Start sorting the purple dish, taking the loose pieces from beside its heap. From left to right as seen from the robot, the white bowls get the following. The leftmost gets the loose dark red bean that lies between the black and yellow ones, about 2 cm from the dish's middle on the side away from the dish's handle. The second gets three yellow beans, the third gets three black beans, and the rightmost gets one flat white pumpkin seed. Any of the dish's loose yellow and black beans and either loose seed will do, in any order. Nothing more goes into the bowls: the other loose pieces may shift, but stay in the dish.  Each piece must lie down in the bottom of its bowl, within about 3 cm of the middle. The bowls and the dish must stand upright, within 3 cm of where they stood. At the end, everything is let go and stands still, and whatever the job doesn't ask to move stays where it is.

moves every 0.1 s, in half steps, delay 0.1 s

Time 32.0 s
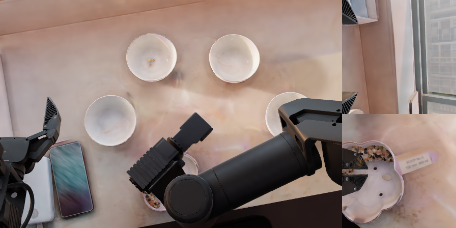C578 R494745266499600501572501430010e567663271 L428698306497531595600501503109e441685162

R504518500
R504514500
R504508500498500499495
R503506499498500499495
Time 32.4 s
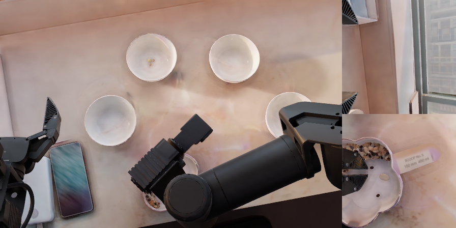C578 R495748266499600500572501430009e567664270 L428698306497531595600501503109e441685162

R502504501500502500495
hold
Re500494504
Re500494504
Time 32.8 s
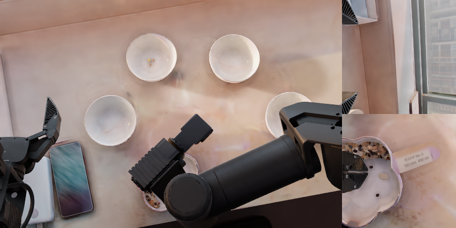C578 R495749266499600500571500430003e567664270 L428698306497531595600501503109e441685162

R503480499500498500508
R503460499
R500434506
R499420508
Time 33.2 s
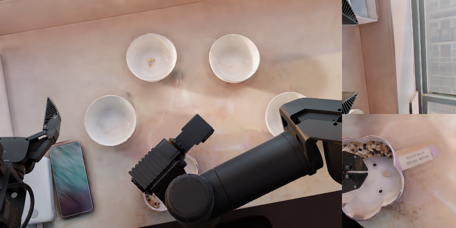C578 R496744265500600499572499430004e567662272 L428698306497531595600501503109e441685162

R496430509
R495450507
R499474504
R499490504
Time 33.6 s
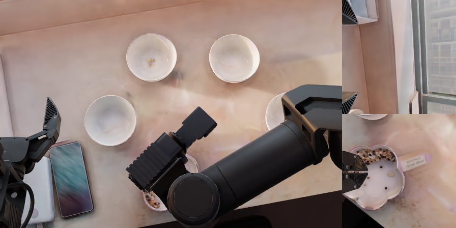C578 R495732266500600500572500430004e567656276 L428698306497531595600501503109e441685162

hold
hold
hold
hold
hold
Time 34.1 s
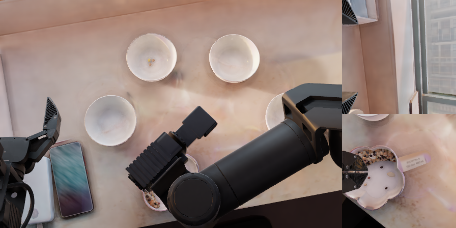C578 R495732266500600500572500430004e567655276 L428698306497531595600501503109e441685162

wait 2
R511500517
R521500534
R539498566
R552498590500498500500
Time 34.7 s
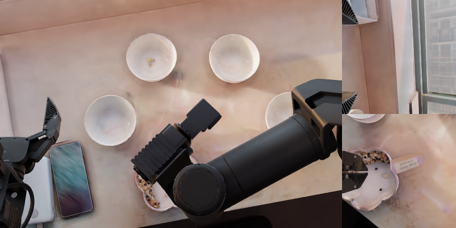C578 R498732271499600499572500431004e571654277 L428698306497531595600501503109e441685162

R565498612
R569496618501498498500
R570496620
R570496620502498501500
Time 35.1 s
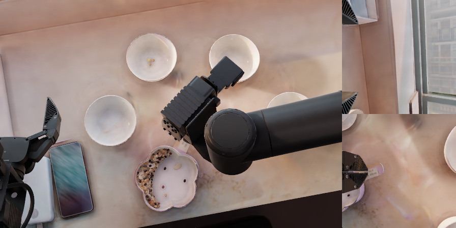C578 R510731291500600499575499433004e586649279 L428698306497531595600501503109e441685162

R573498619502498501500
R574498620503498499500
R572496621501498498500
R571496619e512500496
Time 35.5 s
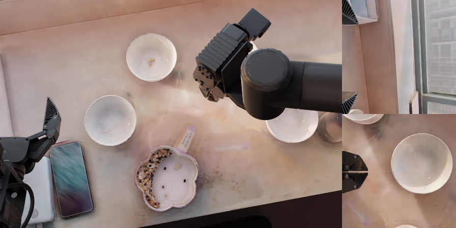C578 R524731314500600499577500436004e595645279 L428698306497531595600501503109e441685162

R561514604502500501500e500514496
R553538580
R534562545
R516570521
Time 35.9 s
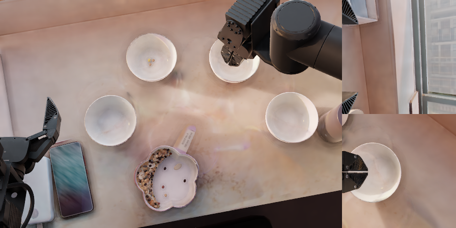C578 R535735334499600500577501436003e595645279 L428698306497531595600501503109e441685162

R505566498
R505550493e479536488
R500526496499498497515e487528489
R495514490497500501515
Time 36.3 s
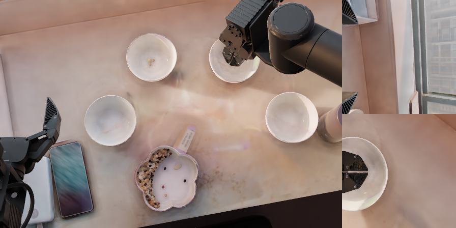C578 R537745336500600501577501437005e590650278 L428698306497531595600501503109e441685162

R498506495498500499511
R501504496
R501504496
R499504497
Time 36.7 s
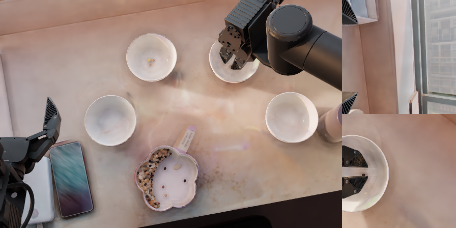C578 R536745335500600500577500436017e589651278 L428698306497531595600501503109e441685162

R499502497
hold
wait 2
R500482500
R500464500
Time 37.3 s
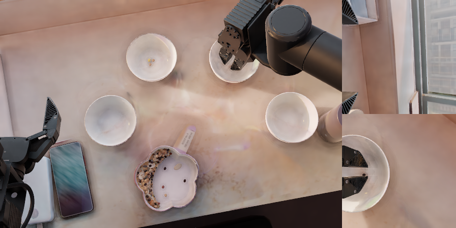C578 R536745335500600499577499437017e590651278 L428698306497531595600501503109e441685162

R494436493
R489418485
R465434451
R451458421
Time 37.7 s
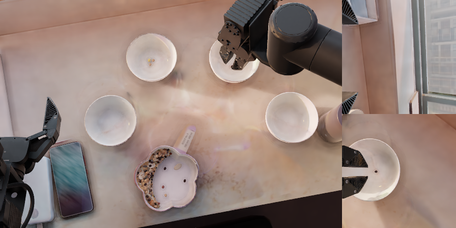C578 R534734331501600499577499436017e594649278 L428698306497531595600501503109e441685162

R440482394
R441496386
R438502380
R435502379
